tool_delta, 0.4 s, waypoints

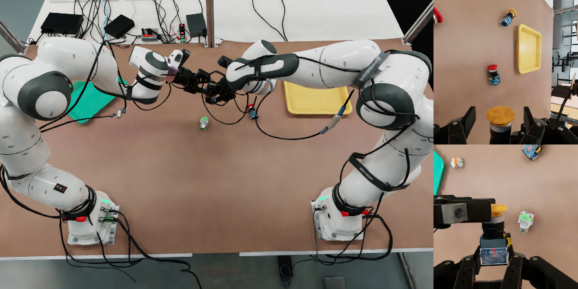R -31 898 655, -57 82 -1, 82 57 2, 39. L -37 895 719, 82 58 2, 58 -82 -3, 69. Camera 1117, -1 90 44, 100 1 0

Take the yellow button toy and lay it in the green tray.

R500500500500500500461 L500502506500500500499
